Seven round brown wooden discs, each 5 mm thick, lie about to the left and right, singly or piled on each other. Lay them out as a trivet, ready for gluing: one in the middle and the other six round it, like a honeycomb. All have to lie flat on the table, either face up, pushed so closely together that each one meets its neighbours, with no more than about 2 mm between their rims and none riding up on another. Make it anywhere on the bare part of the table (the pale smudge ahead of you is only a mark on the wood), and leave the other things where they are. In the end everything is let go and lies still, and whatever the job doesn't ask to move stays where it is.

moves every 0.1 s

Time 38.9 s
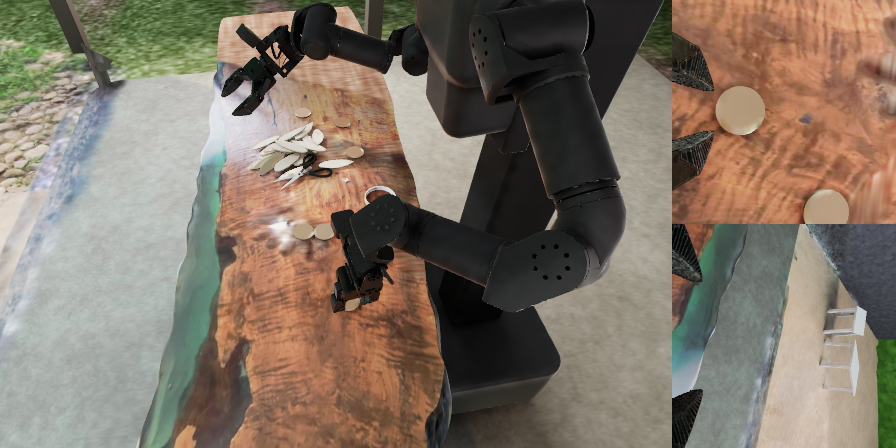C549 R415689510426556463455501590095e546651524 L504727382494598519595500531040e572622337

L499507500
L499507500
L499507501
L499507501
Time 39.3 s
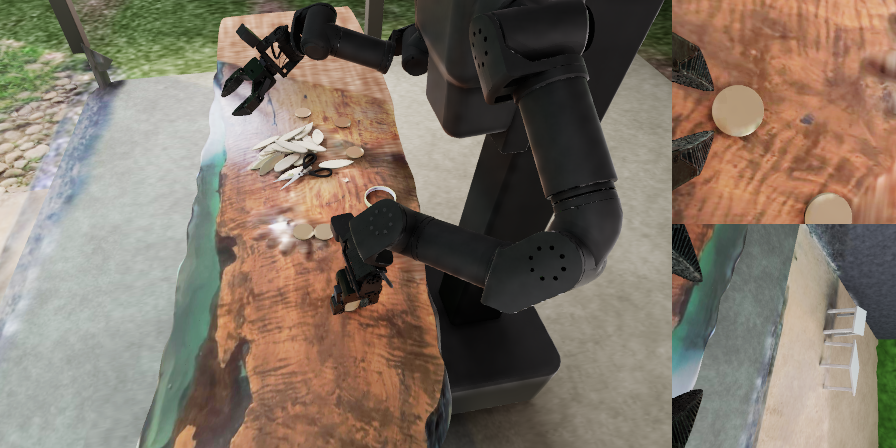C549 R415689510426556463455501590095e546651524 L504730382494598519595500531040e571624338

L499506500
L499504500
L499503500
L499502500
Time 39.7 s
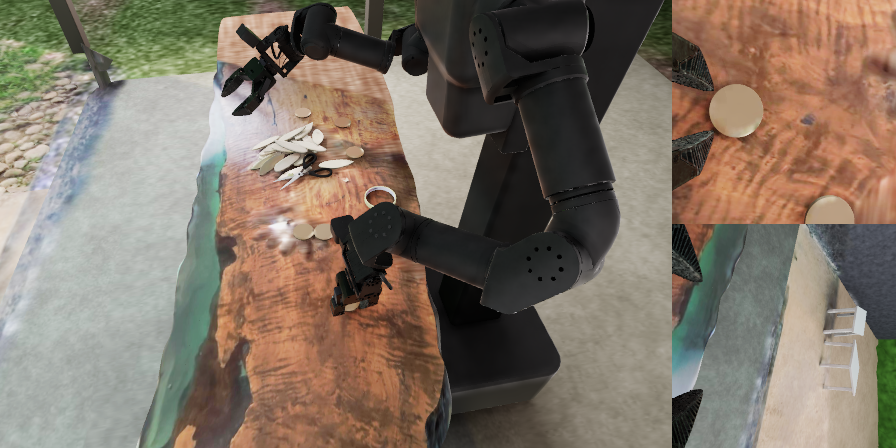C549 R415689510426556463455501590095e546651524 L504731382494598519595499531040e571625338

L499502499
L499502500
L499502500
L499502500
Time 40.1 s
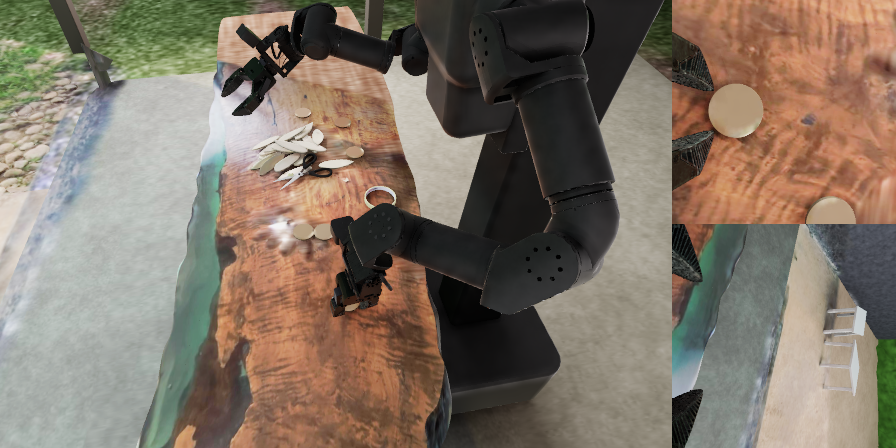C549 R415689510426556463455501590095e546651524 L504732382494598519595500531040e571625339

L499502500
L500500500
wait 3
L499500505
L497500509
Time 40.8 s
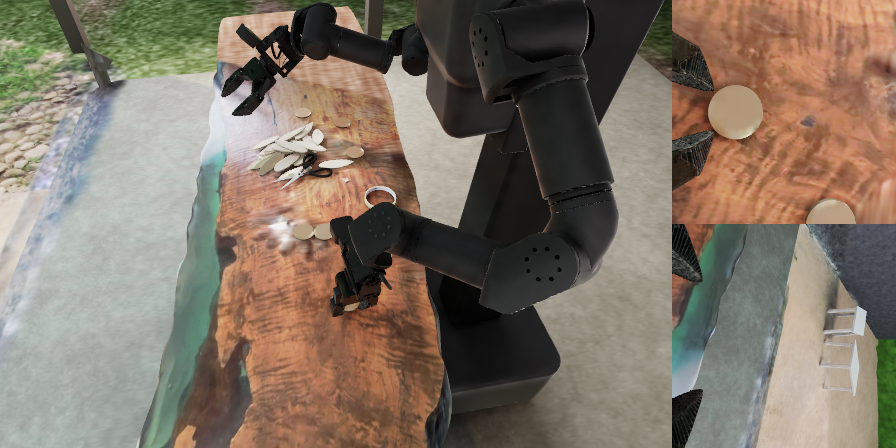C549 R415689510426556463455501590095e546651524 L504732383494598518595500532040e571626339

L495500514501501500500
L495500515
L491500515501501500500
L489500518
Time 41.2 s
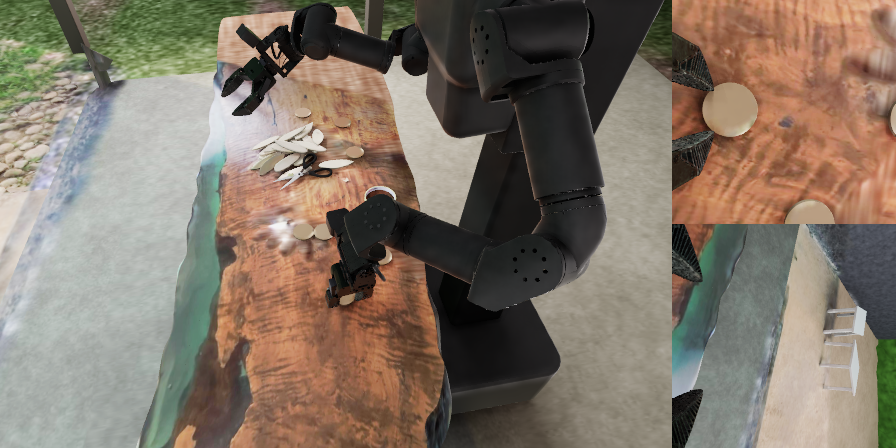C549 R415689510426556463455501590095e546651524 L501732389494598519595500530040e568629342

L487500521500502500500
L486500522
L485500523500502500500
L484500522
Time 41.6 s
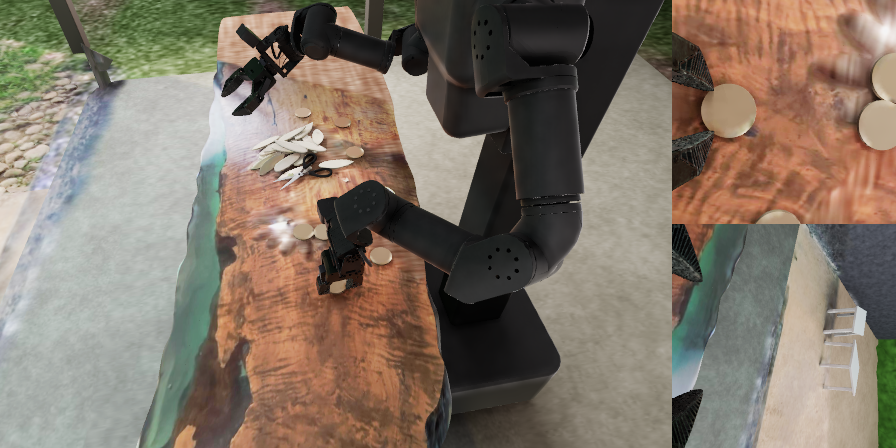C549 R415689510426556463455501590095e546651524 L495732397495598519596500528040e562634347

L484500522501502500500
L485500522
L485500521500502500500
L486500523
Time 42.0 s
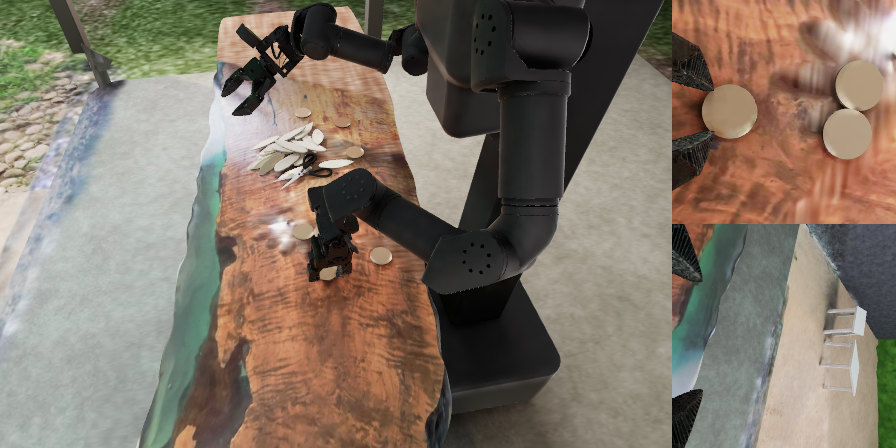C549 R415689510426556463455501590095e546651524 L490732406495598520597500526040e556638352

L486500522500502500500
L487500522
L488500520500502500500
L490500518
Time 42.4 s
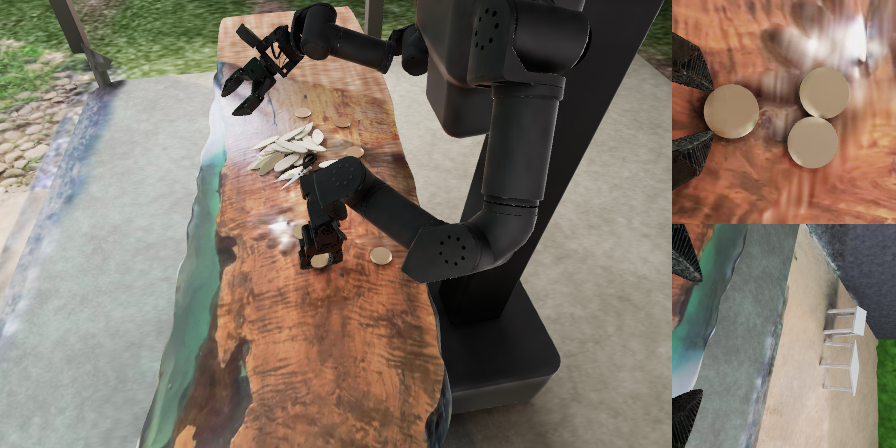C549 R415689510426556463455501590095e546651524 L485732413495598520597500524040e550641357

L493500515
L496500508
L497500506500501500500
L497500506
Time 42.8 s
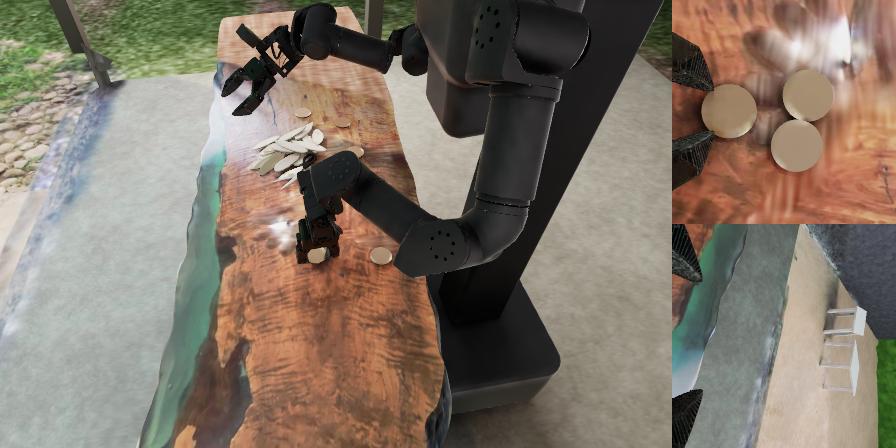C549 R415689510426556463455501590095e546651524 L483732418495598520597500523040e547642361

L497500508
L497500507
L498500504500501500500
L498500505
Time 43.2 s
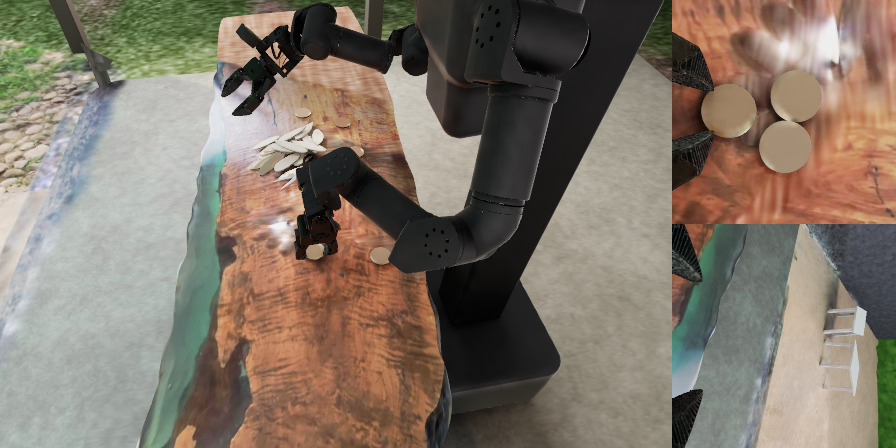C549 R415689510426556463455501590095e546651524 L482732420495598520598500522040e546643362

L498500506
L498500505
hold
hold
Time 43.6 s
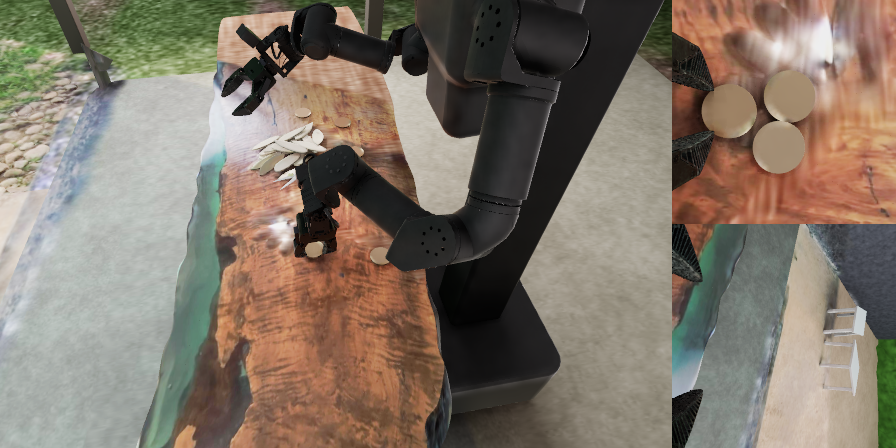C549 R415689510426556463455501590095e546651524 L482732422495598520598500522040e545643363

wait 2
L500500503
L499500506
L499500507
L500500505
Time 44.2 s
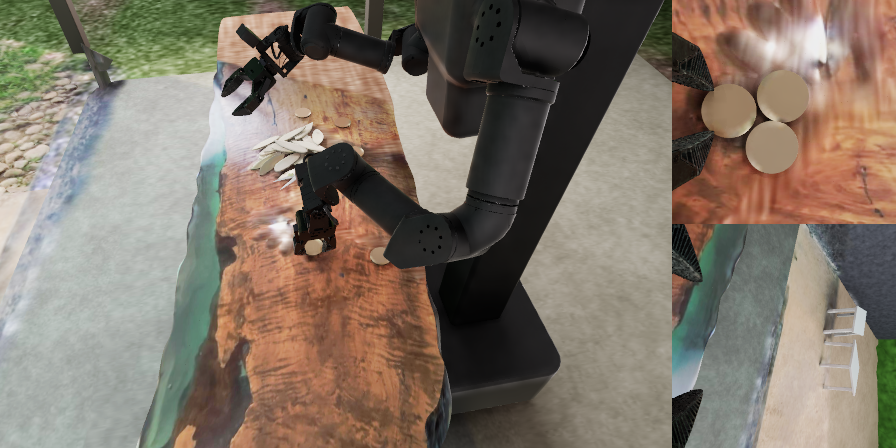C549 R415689510426556463455501590095e546651524 L481732424495598520598500522040e544644365

L500500503
hold
hold
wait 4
L501498496
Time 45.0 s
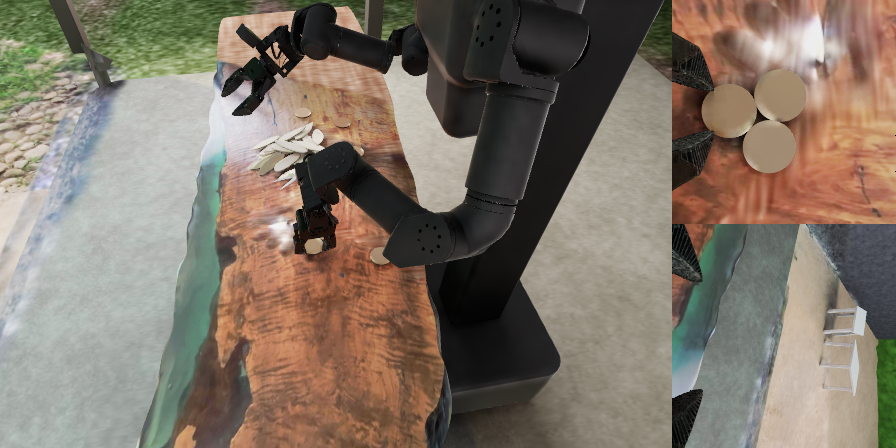C549 R415689510426556463455501590095e546651524 L481732424495598520598500522040e544644365

L502496492
L503492493
L505489497
L513486499500497500500
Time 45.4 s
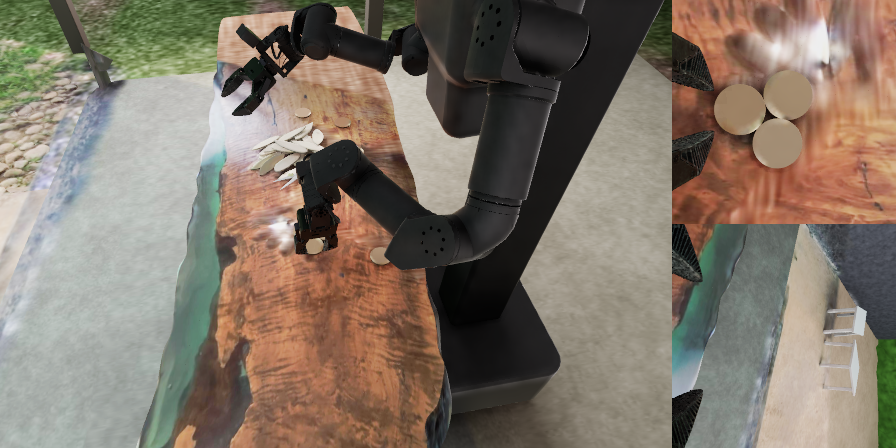C549 R415689510426556463455501590095e546651524 L483728422495598520597500523040e546643362

L521486498500494500500
L530489499501492499500
L532492498501491500500
L533495497500491500500
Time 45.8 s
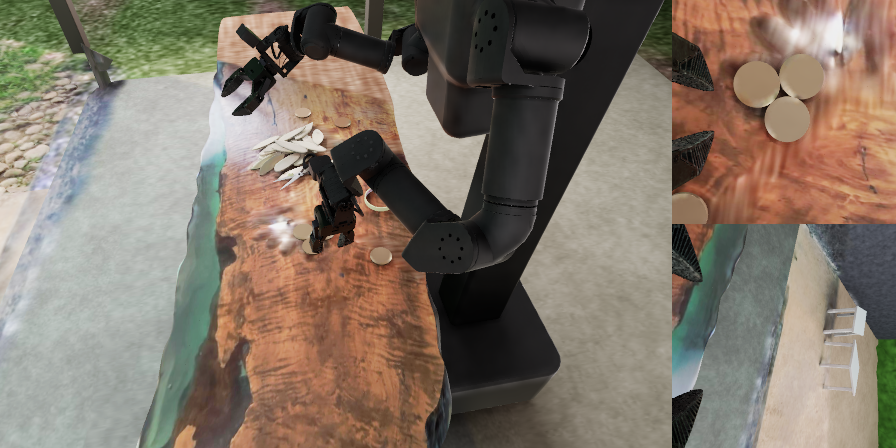C549 R415689510426556463455501590095e546651524 L493724421493598519594501534040e554643361

L535497497500491499500
L535499497501490499500e540505505
L535500496501490500500e544504507
L539502498501490499500
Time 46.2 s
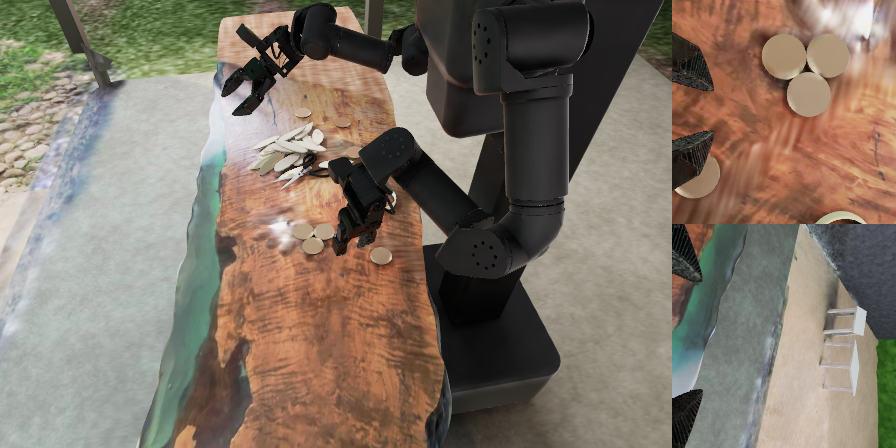C549 R415689510426556463455501590095e546651524 L504723419490598518589501545040e566645362

L537501498501490499500
L535501497501490499500
L532501497500491499500
L523500498500494499500e534497513
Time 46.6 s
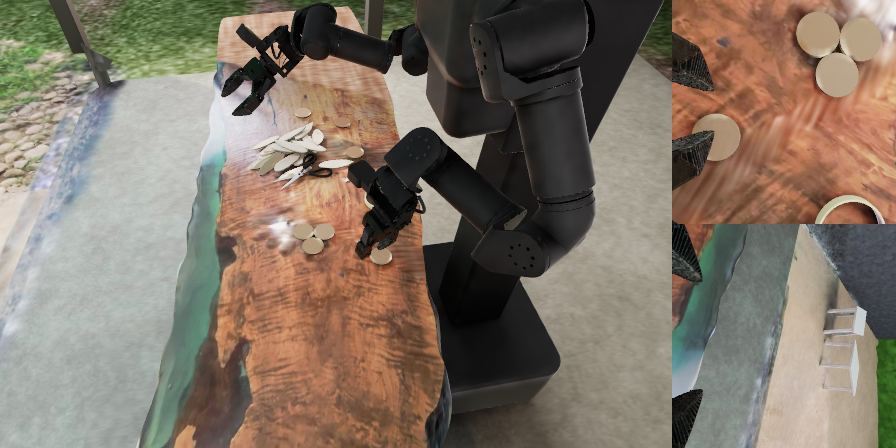C549 R415689510426556463455501590095e546651524 L517724417488598516582501557040e582644365

L518500499501495499500e532497514
L519503500501495499500
L517502498500495500500
L512500499500496500500
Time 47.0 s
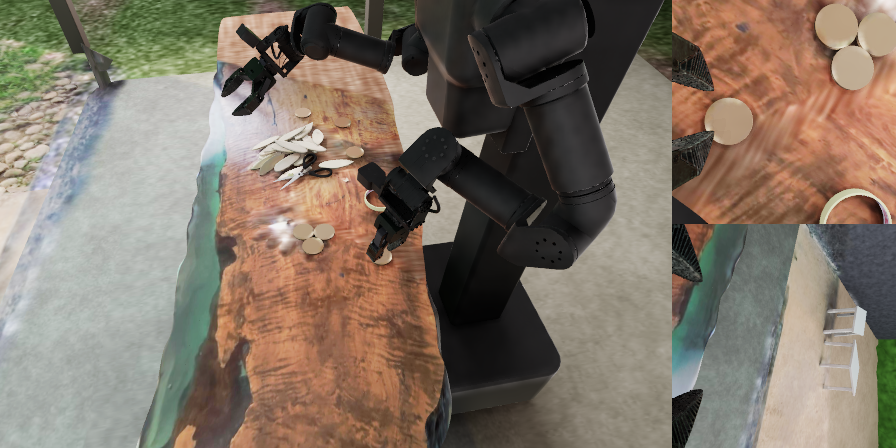C549 R415689510426556463455501590095e546651524 L524724417487598516578500562040e592642369

L509500499500497500500
L507501499500497500500e520496514
L508501499501496500500e522496517
L512504500501496499500
